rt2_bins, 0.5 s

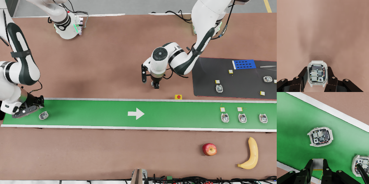R 607 -576 112, -1 1 -100, 43 -90 -1, 24. L 439 120 32, 1 2 -100, -100 -3 -2, 42. Camera 859 22 1055, -33 -1 -94, 0 100 -2

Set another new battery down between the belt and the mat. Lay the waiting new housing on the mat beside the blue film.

0 116 179 136 129 127 118 255 126 166 146 127 127 158 252
